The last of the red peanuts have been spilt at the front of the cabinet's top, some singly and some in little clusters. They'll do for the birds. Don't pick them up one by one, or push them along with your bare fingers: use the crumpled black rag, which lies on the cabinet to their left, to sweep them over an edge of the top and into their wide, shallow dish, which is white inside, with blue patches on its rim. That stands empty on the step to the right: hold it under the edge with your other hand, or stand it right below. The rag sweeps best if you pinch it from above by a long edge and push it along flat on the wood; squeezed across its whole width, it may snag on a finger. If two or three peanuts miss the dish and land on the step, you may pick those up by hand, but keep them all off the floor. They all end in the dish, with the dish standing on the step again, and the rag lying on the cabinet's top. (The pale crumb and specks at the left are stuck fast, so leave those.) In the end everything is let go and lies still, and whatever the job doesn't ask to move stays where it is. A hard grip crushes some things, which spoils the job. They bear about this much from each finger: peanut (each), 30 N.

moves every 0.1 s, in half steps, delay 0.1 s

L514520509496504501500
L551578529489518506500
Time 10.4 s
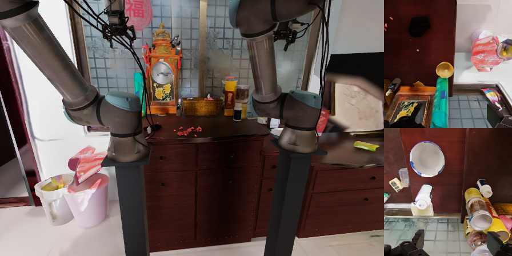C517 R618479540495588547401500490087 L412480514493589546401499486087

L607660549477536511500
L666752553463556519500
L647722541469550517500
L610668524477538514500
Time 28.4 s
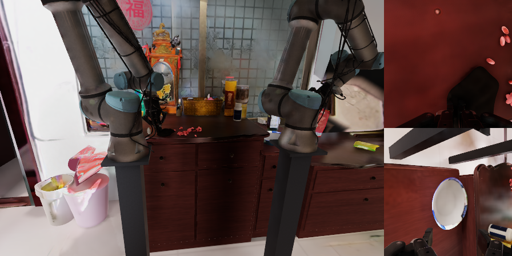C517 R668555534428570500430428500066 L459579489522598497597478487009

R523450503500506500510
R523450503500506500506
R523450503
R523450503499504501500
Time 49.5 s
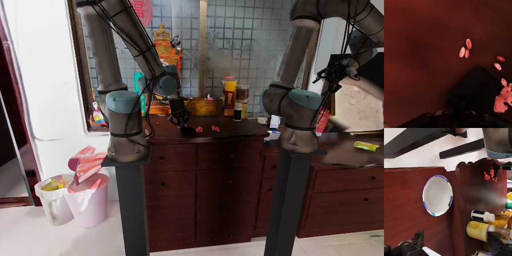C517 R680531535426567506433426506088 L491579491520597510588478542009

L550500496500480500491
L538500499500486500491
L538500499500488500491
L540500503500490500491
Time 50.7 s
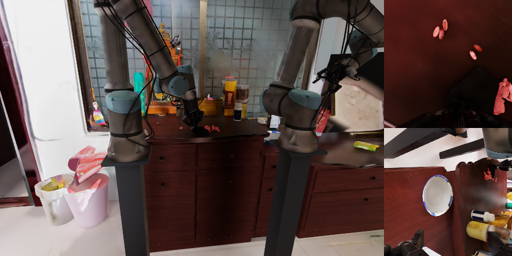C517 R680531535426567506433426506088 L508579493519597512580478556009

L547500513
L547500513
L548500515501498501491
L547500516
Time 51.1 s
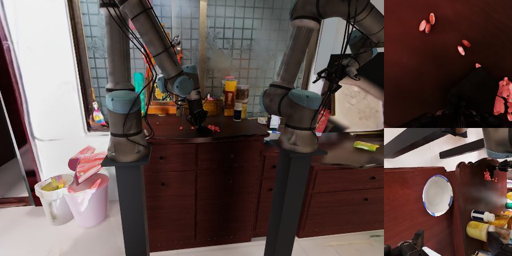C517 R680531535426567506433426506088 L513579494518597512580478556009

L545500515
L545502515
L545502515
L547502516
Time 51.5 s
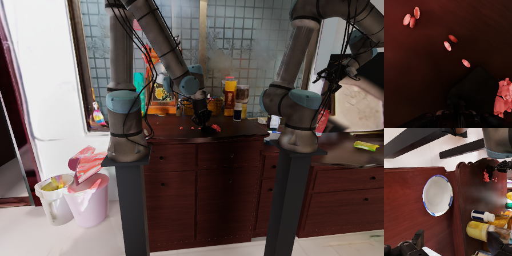C517 R680531535426567506433426506088 L518579496518598513579478557009

L547500516
L547500516
L547500516
L547500516
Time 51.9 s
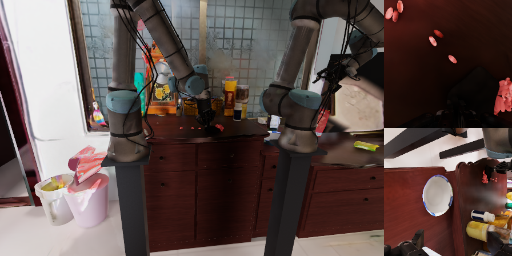C517 R680531535426567506433426506088 L524579498518598513579478557009

L547500516500502500491
L547500516
L547502516
L548502515
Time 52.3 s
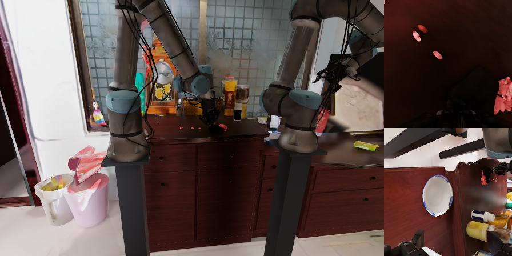C517 R680531535426567506433426506088 L529579500518597513579478557009

L548502515
L548500515
L548500515500502500491
L548500515
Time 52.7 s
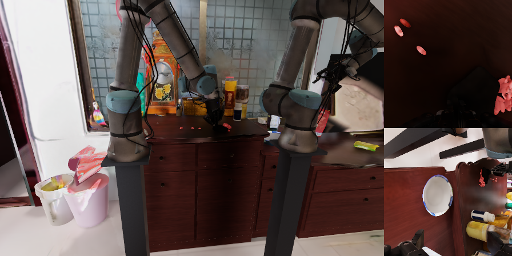C517 R680531535426567506433426506088 L536579502518597513580478556009

L547500513
L547502513
L547502513500502500491
L547502513
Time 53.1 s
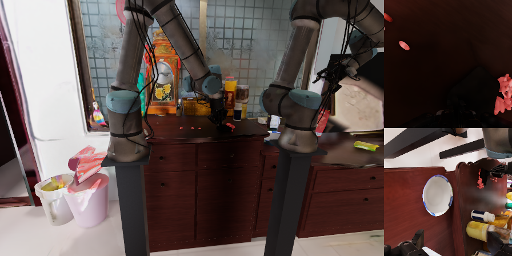C517 R680531535426567506433426506088 L541579504518597513580478556009

L547502513501504499491
L548500515
L548500515
L545500515
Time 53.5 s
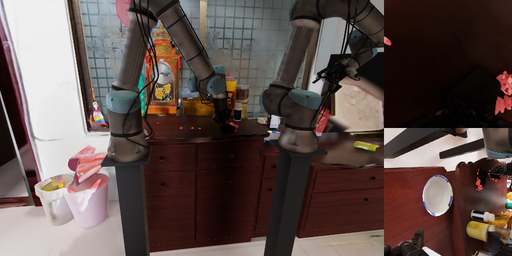C517 R680531535426567506433426506088 L546579506519597513580477555009

L539500512
L535502510
L534502509
L531502509501502499491
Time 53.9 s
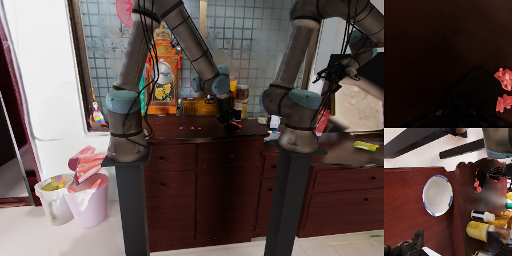C517 R680531535426567506433426506088 L551579508519597513581477555009

L531500509
L528500509
L527500507
L523500506
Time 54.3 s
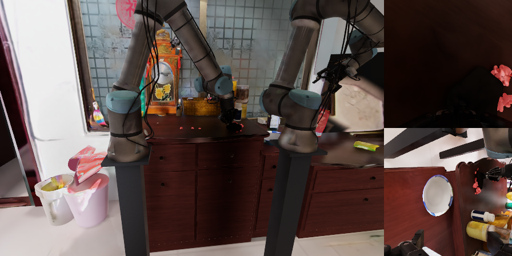C517 R680531535426567506433426506088 L554579509520597514581476554009

L521502504
L518502504
L517502503
L516500504501502499491
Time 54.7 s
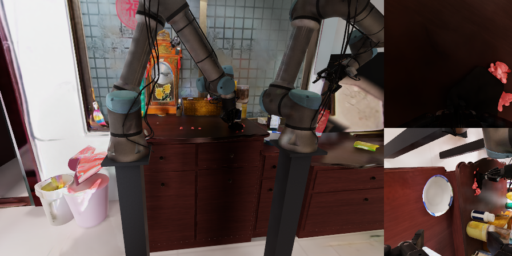C517 R680531535426567506433426506088 L557579510520597514581476554009

L514500503
L511500503
L511500503
L511500503
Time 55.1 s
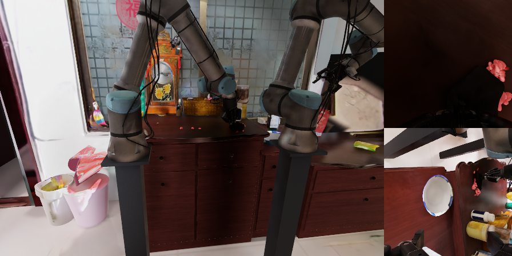C517 R680531535426567506433426506088 L558579510521597514581475553009

L510500502
L510500502
L510500502
L508502500
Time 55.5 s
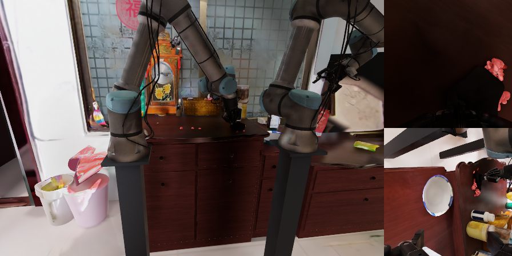C517 R680531535426567506433426506088 L560579511521597514581475553009

L508502500
L508502500
L508502500
L510500502
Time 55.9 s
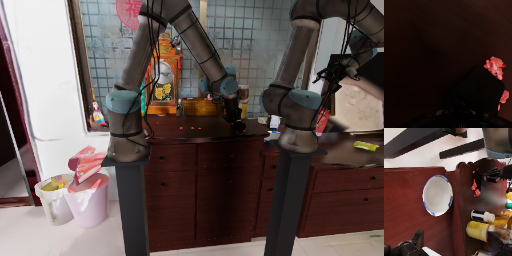C517 R680531535426567506433426506088 L560579511521597514581475553009

L508500503
L507500501
L504500501
L503502500
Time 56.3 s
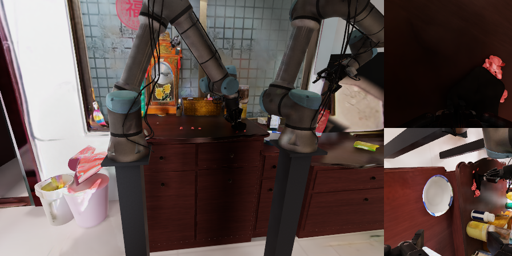C517 R680531535426567506433426506088 L561579511521597514581475553009

hold
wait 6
L510500504500504497491
L520498512500510497491
L531498517501514496491
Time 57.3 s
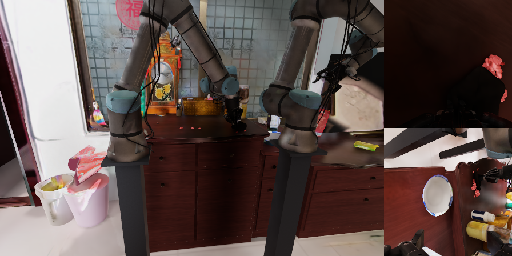C517 R680531535426567506433426506088 L562579511521597514581475552009

L537498523501516496491
L541500524501516496491
L542500526501516499491
L542500526501518499491
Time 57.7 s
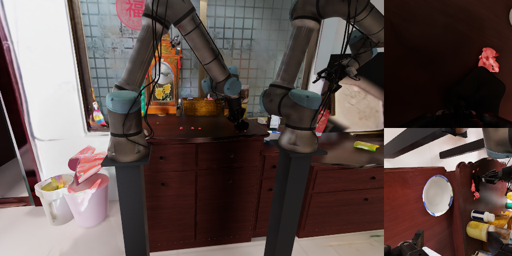C517 R680531535426567506433426506088 L567579513524596513584473546009

L538500524501516499491
L538500522501516499491
L539500520500516497491
L542500520500514497491
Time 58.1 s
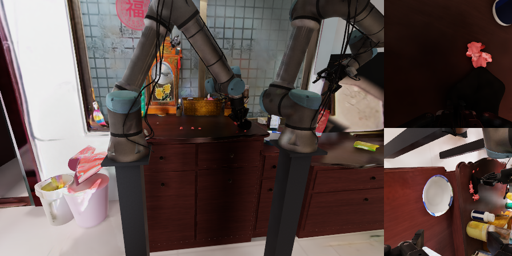C517 R680531535426567506433426506088 L572579516525596512587472540009

L544500519500514497491
L544500519500514497491
L544500519500516497491
L544500519501516499491
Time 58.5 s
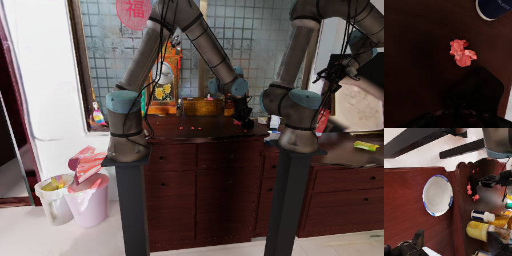C517 R680531535426567506433426506088 L577579518527596510589471535009

L545500517501514499491
L545500515501510499491
L547500513500508497491
L548500512500508497491
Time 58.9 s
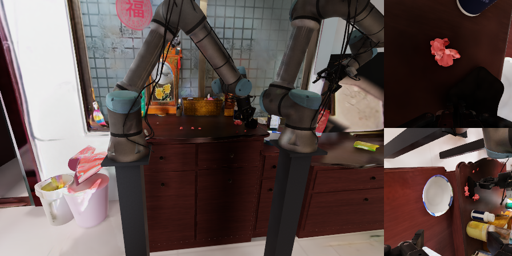C517 R680531535426567506433426506088 L583579520528595510591470530009

L548500512500508497491
L547500510500508497491
L548500509500506497491
L548500506
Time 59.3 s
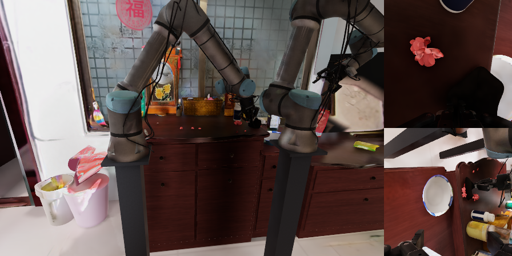C517 R680531535426567506433426506088 L588579521530595509591469527009

L549500505
L549500505
L549500505
L549500505501502499491
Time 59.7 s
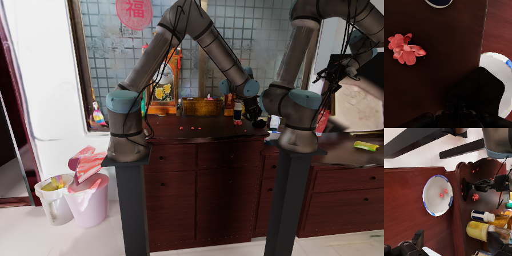C517 R680531535426567506433426506088 L594579522531595508591468526009

L538502505
L516500502
L492498500
L473498498500498500491
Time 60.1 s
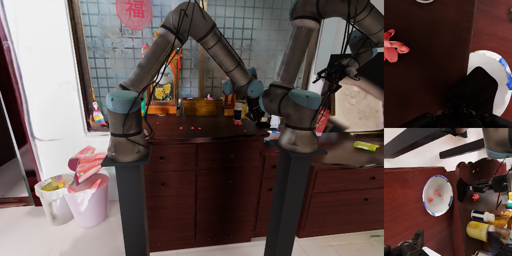C517 R680531535426567506433426506088 L598579522531595509591468525009

L460496497
L453494495
L449492497499498501491
L449492497
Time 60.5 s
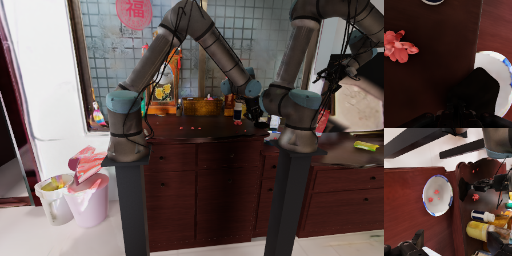C517 R680531535426567506433426506088 L593579522531595509591468526009

L449492497500498503491
L451494495500496503491
L449496494500494503491
L449496494500492503491
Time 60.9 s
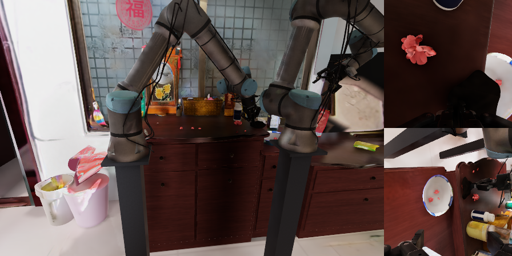C517 R680531535426567506433426506088 L588579521530595509591469527009

L448496492499490501491
L449498491499490501491
L449498491499488501491
L449498491500488503491
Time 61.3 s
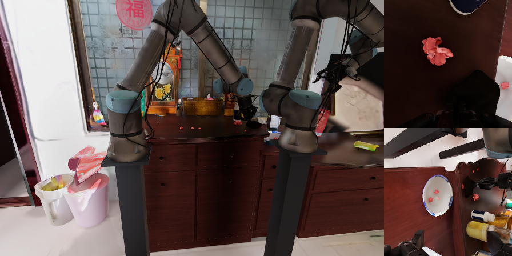C517 R680531535426567506433426506088 L582579520528595509590470530009

L456498492500490503491
L458498491500490503491
L459498487499488501491
L456498484499486501491
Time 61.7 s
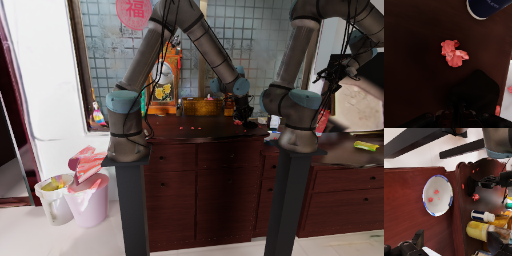C517 R680531535426567506433426506088 L577579518527596511589471534009

L456498481499484501491
L455498480499482501491
L455498480500482503491
L454498478500482503491
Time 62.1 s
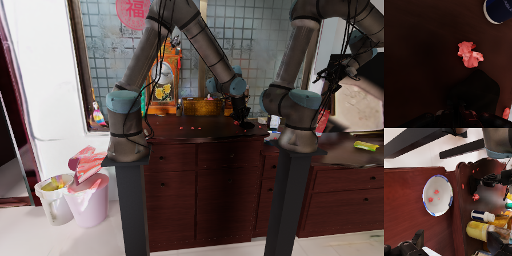C517 R680531535426567506433426506088 L572579516525596512587472541009

L459498481500484503491
L459496481499486501491
L459498481499486501491
L458498480499486501491
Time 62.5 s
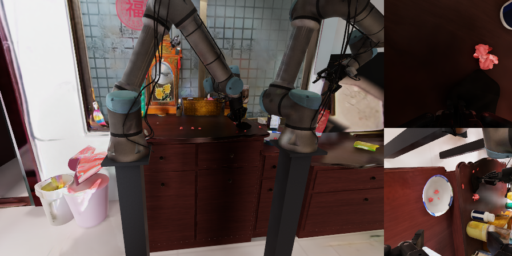C517 R680531535426567506433426506088 L567578514523596513584473546009

L456498478497486503491
L458498477497486503491
L456498478497488503491
L454498481499492501491
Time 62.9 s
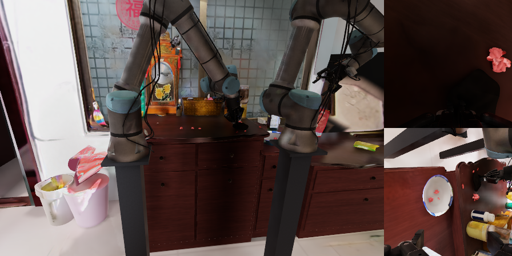C517 R680531535426567506433426506088 L562578511522597513582474551009

L452498483500494503491
L452498483
L453498484500498503491
L453498484
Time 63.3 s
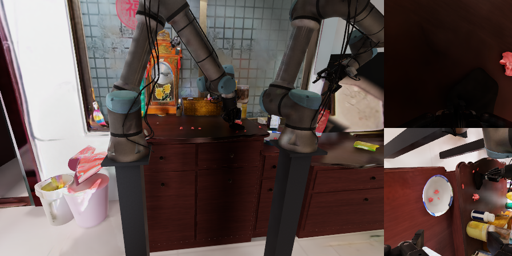C517 R680531535426567506433426506088 L556578509520597514581476553009

L452498485497498503491
L452498485
L452498483
L451500481499500501491
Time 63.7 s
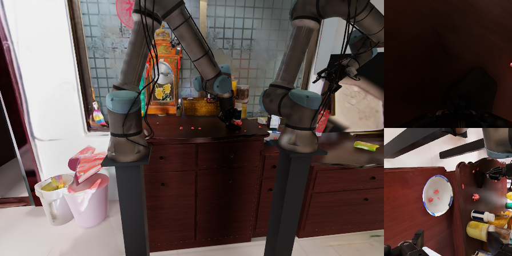C517 R680531535426567506433426506088 L551578507519597513581477554009

L452500480
L455498480499504501491
L458498477499508501491
L462498473500512500491
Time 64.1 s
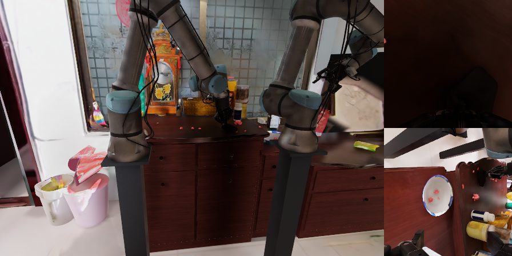C517 R680531535426567506433426506088 L545578505519597513581477553009

L466498471500514500491
L471500470500514500491
L478500477500512500491
L480500477500512500491
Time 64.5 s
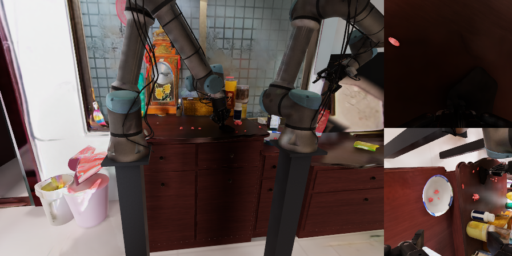C517 R680531535426567506433426506088 L542578501519597512584478549009

L485498479500512500491
L486498477500512500491
L486498477500514500491
L487498479500512500491
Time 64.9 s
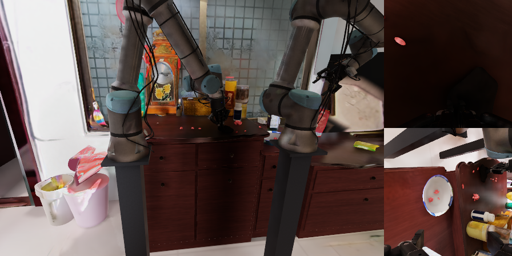C517 R680531535426567506433426506088 L540578499520597511587478545009

L487498481499512499491
L489500483499510499491
L490500484499510499491
L492500486500510500491
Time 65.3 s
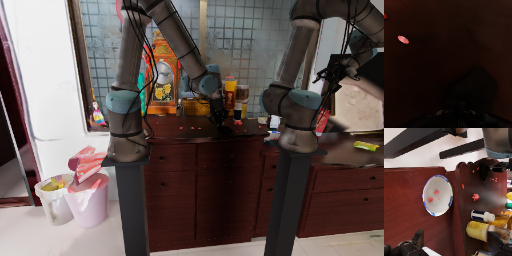C517 R680531535426567506433426506088 L538578497520597509589478541009

L492498486500508500491
L493498487500508500491
L492498489500508500491
L493498490500506500491
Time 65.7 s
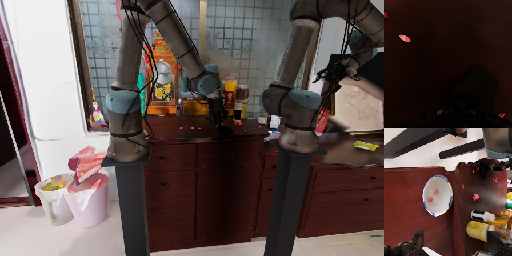C517 R680531535426567506433426506088 L538578495521597509590478537009

L494500491
L494500491500506500491
L494500491
L494498491
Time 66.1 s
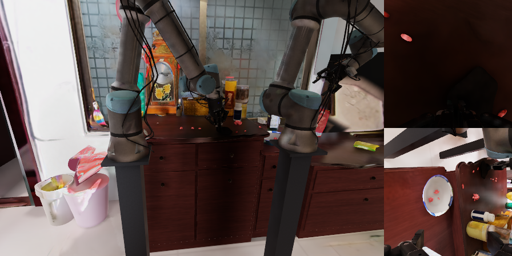C517 R680531535426567506433426506088 L537578494521598508591478535009

L494498491500506500491
L494498491
L494500491
L494500491500506500491
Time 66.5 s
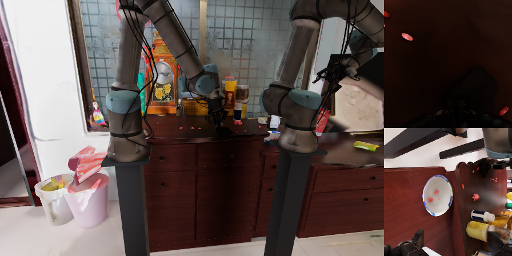C517 R680531535426567506433426506088 L536578493521598508592478534009

L496500493
L496498493
L497498494
L497498494
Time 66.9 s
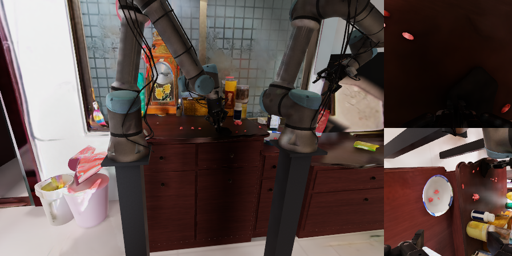C517 R680531535426567506433426506088 L536578493521598508592478532009

L497498497
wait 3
L510504499500498500491
L523508497500494500491
L531510497500492500491
L541508499500488500491
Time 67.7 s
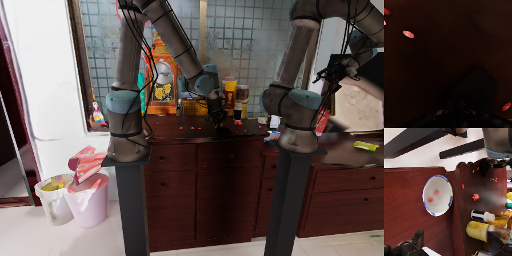C517 R680531535426567506433426506088 L537579492521598508592478533009

L544506499500486500491
L547502499500482500491
L550502499500480500491
L550502499501480499491
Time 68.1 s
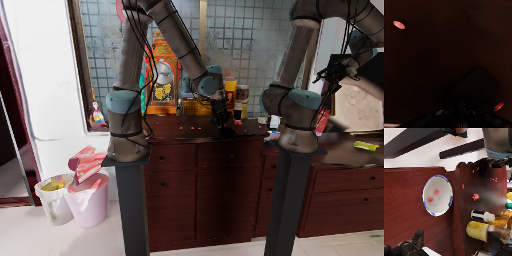C517 R680531535426567506433426506088 L543579492520598509589478539009

L551502501501480499491
L550500499501480499491
L551500501501480499491
L551500503501478499491
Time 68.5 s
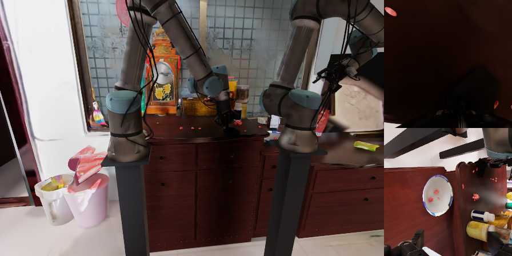C517 R680531535426567506433426506088 L548579492520597511586477546009

L551500503501478499491
L551502506501476499491
L551502506500476497491
L548502506500478497491
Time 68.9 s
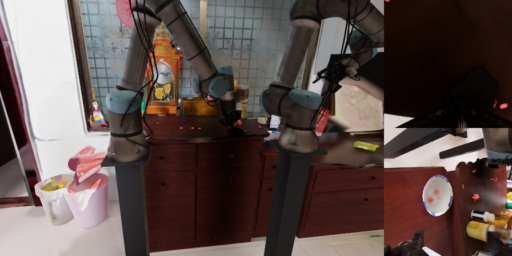C517 R680531535426567506433426506088 L555579492520597514580476555009

L548500509501480499491
L548500512501482499491
L548500515501484499491
L548500517503484497491
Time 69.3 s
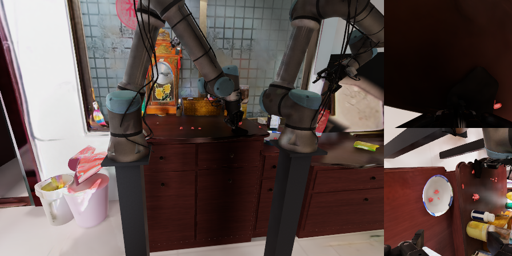C517 R680531535426567506433426506088 L560579493519597515576475560009

L548502517503484497491
L548502517503486497491
L546502519501486499491
L546502519501486499491
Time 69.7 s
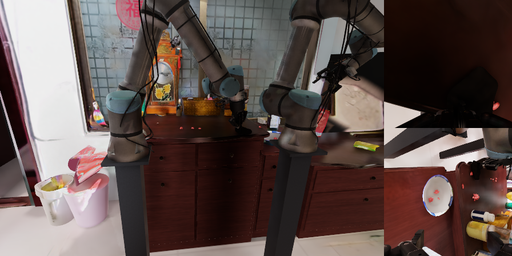C517 R680531535426567506433426506088 L565579495520597517572474564009

L545502520501490499491
L544502524501492499491
L542500526
L542500529501498499491
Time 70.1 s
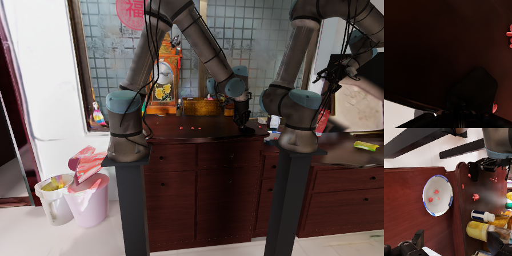C517 R680531535426567506433426506088 L571579497519596519569473567009

L541500533
L541502533503500497491
L541502533
L539502532
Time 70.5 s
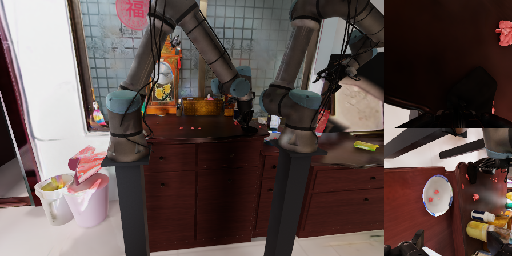C517 R680531535426567506433426506088 L575579501520596519569472567009

L541502533503504497491
L539500534503506497491
L539502534501508499491
L539502534501510499491
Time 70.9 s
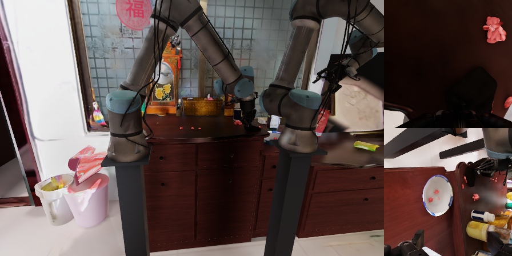C517 R680531535426567506433426506088 L580579504522596520570471565009

L539502534501510499491
L539502534501510499491
L539502534501510499491
L538502533501510499491
